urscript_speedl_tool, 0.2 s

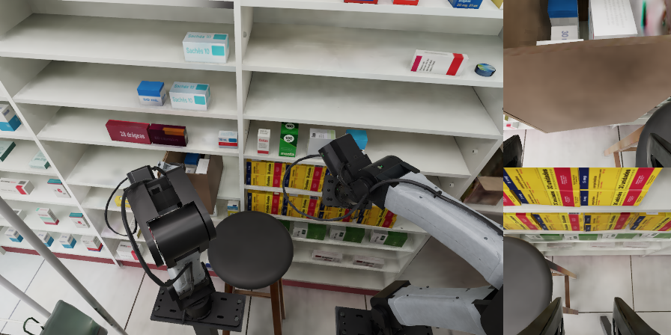R 211 614 484, 8 82 56, 99 0 -13, 33. L -208 738 581, 12 65 75, 99 -1 -15, 82. Camera 886, 0 73 68, 100 0 0

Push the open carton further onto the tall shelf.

speedl(in_tool([-0.008, 0.027, -0.005, 0.00, 0.00, 0.00]), a=5) # right
rq_move(166) # right
speedl(in_tool([0.000, 0.000, 0.000, 0.00, 0.00, 0.00]), a=5) # left
rq_move(42) # left
